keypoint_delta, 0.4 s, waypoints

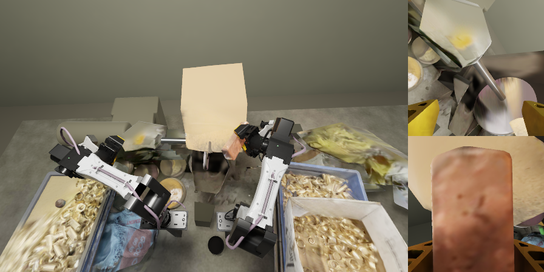R 137 628 406, -53 56 64, 43 83 -37, 54. L -354 659 372, 17 63 76, 52 -71 47, 71. Camera 1120, -1 84 55, 100 1 0

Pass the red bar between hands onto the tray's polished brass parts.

R423486510442434437385416440 L603460506554434490589483505
